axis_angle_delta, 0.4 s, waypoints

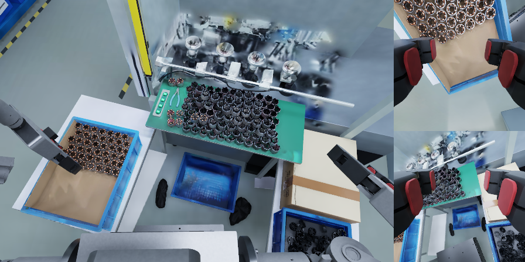R 339 -513 604, 79 -2 -61, -33 -86 -40, 106. L 458 425 327, -1 -1 -100, -69 -72 1, 106. Base. Head 0 32. Camera 134 -64 1216, 45 -3 -89, -1 -100 2

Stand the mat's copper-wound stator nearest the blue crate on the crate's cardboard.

left position: -0.1 0.0 0.0; rotation: 0.06 0.85 -0.53 0.1
base: 2.0 -0.2 0.0
